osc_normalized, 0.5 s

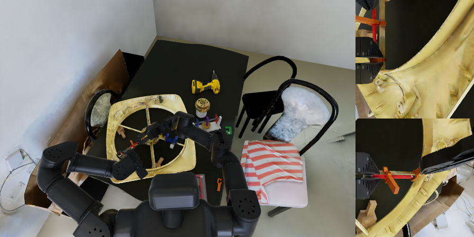R 498 209 92, -9 73 -68, 68 54 49, 6. L 403 286 98, 51 40 -76, -61 79 0, 8. Camera -105 -22 1185, 57 -1 -82, -4 -100 -2

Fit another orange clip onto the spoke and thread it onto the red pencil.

[0.000, 0.000, 0.000, 0.000, 0.000, 0.000, 1.00, 0.051, 0.034, 0.038, -0.233, 0.301, 0.005, 1.00]
